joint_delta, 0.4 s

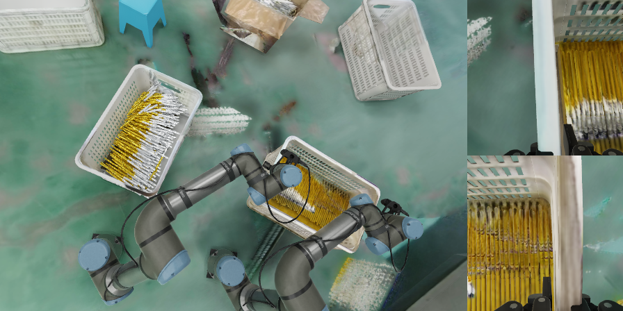R joints -142 -105 -79 -77 96 -31, 311 -851 309, 19 -8 -98, -37 -93 0, 13. L joints -139 -125 -52 -77 98 -27, 451 -393 311, 29 -13 -95, -37 -93 1, 13. Camera 142 21 1503, 27 -18 -95, 13 -97 22

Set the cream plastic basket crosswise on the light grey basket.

R512523507479498513487 L511522501481496507488
